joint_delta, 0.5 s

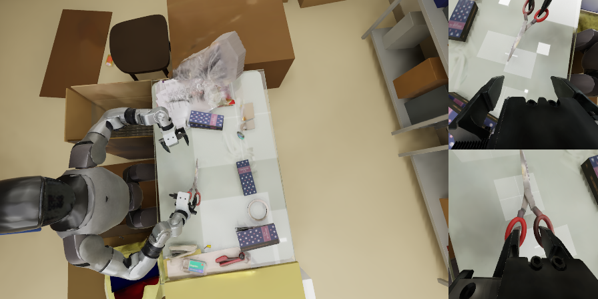R joints -38 -37 41 -13 11 55 37, 275 -44 60, 26 50 -83, 95 -29 12, 32. L joints -15 59 -2 -5 -11 22 -78, 243 182 110, 15 -62 -77, -97 -25 2, 81. Camera 428 -10 933, 2 19 -98, 99 -12 0

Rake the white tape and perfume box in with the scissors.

R338461609366364798372468 L501532478507460490527501
